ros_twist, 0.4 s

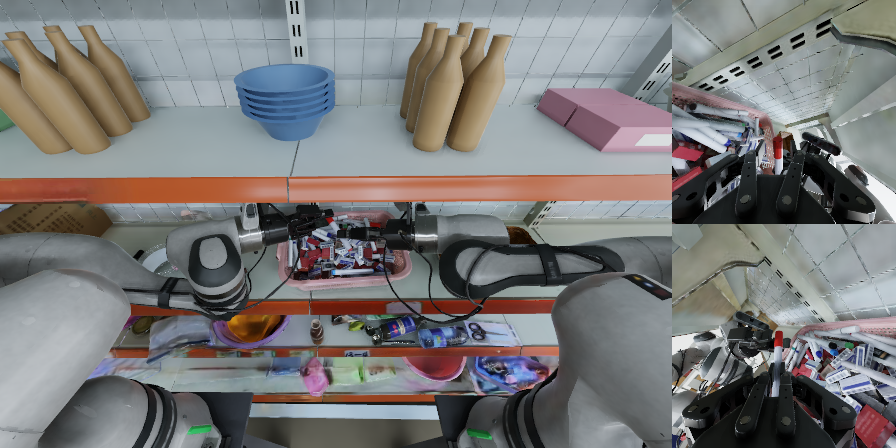R 396 -10 155, 23 94 -26, 59 -34 -73, 14. L 437 33 173, 45 -87 -18, -23 -31 92, 47. Camera -28 0 622, 70 1 -71, 1 -100 -1

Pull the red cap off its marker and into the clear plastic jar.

right_twist: {linear: {x: 0.001, y: 0.000, z: 0.000}, angular: {x: 0.00, y: 0.00, z: 0.00}}
right_gripper: {position: 0.000}
left_twist: {linear: {x: -0.001, y: -0.001, z: -0.001}, angular: {x: -0.01, y: 0.00, z: 0.00}}
left_gripper: {position: 0.046}
